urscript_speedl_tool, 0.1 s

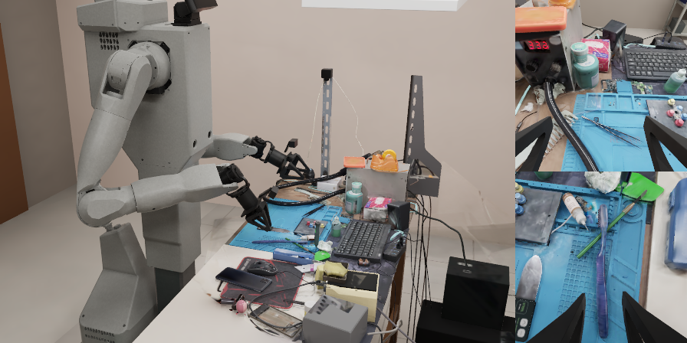R 33 823 1722, 59 80 -11, -19 1 -98, 36. L 177 748 2026, 86 39 -31, -34 -2 -94, 89. Camera 894, 0 34 94, 100 0 0

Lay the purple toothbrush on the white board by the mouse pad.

speedl(in_tool([-0.024, -0.011, 0.107, 0.00, 0.00, 0.00]), a=5) # right
rq_move(154) # right
speedl(in_tool([0.000, 0.000, 0.000, 0.00, 0.00, 0.00]), a=5) # left
rq_move(2) # left
